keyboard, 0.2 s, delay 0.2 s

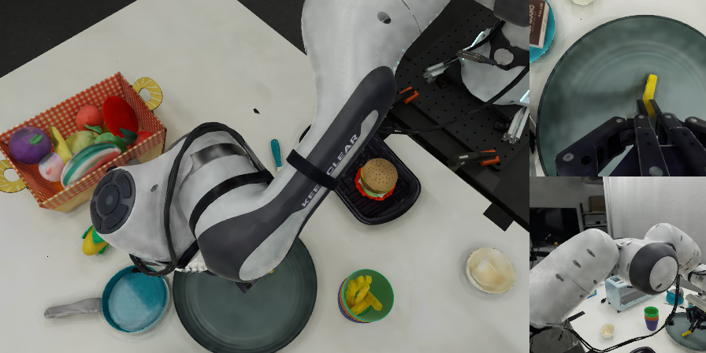R -27 708 182, 38 93 4, 60 -21 -77, 9. Camera 756, 0 89 45, 100 -1 0

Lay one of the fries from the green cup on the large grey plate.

> a1 f1 w1 e1 z17
